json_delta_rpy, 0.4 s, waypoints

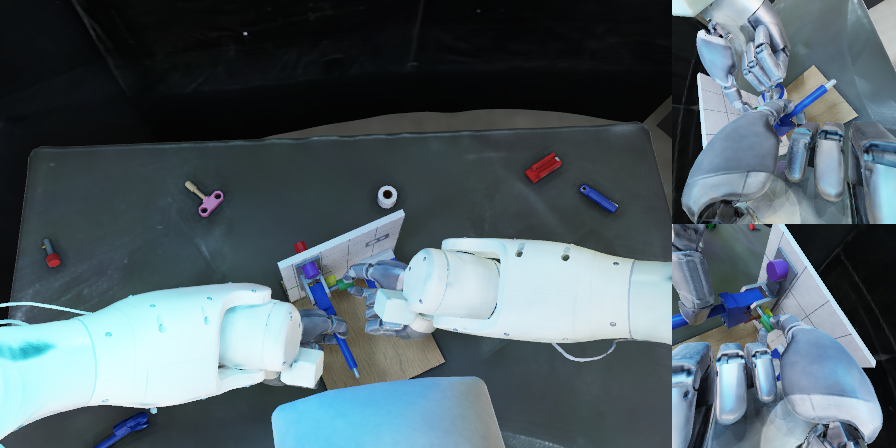R 389 18 161, 33 86 -39, 45 22 86, 14, tips -39 -85 195, -36 -104 194, -20 -77 98, -1 -80 91, 17 -86 81. L 312 35 163, 2 -87 -50, -29 47 -83, 10, tips -40 89 191, -41 106 191, -20 75 101, 1 78 94, 18 84 83. Camera 176 51 1037, 33 -2 -94, -6 -100 0

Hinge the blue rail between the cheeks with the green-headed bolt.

{"right": {"position": {"x": -2.0, "y": 4.3, "z": 0.2}, "rotation": {"roll": 0.2, "pitch": 0.1, "yaw": 0.1}, "grip": 0.00, "thumb": {"thumb_x": -0.1, "thumb_y": 0.3, "thumb_z": 0.2}, "middle": {"middle_x": 0.1, "middle_y": 0.1, "middle_z": 0.1}, "ring": {"ring_x": 0.1, "ring_y": 0.1, "ring_z": 0.1}}, "left": {"position": {"x": -0.2, "y": 0.2, "z": -0.2}, "rotation": {"roll": 0.0, "pitch": 0.1, "yaw": 0.0}, "grip": 0.00, "thumb": {"thumb_x": -0.1, "thumb_y": -0.2, "thumb_z": 0.1}, "index": {"index_x": 0.1, "index_y": -0.2, "index_z": -0.1}, "ring": {"ring_x": -0.1, "ring_y": 0.1, "ring_z": -0.1}}}
